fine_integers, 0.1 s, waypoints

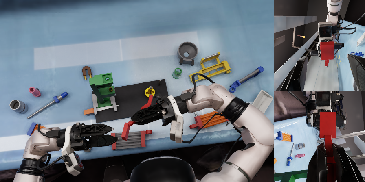R 202 29 283, -23 97 -5, 26 11 96, 10. L 172 94 283, -1 -99 13, -26 -12 -96, 59. Camera 86 37 952, 28 -3 -96, -10 -100 0
20199,2909,28251,-524,-20539,-18872,985,17160,9354,28326,2363,-19302,21996,5860

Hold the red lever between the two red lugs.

20141,2896,28239,-466,-20474,-18862,0,17171,9306,28325,2384,-19303,21992,5769
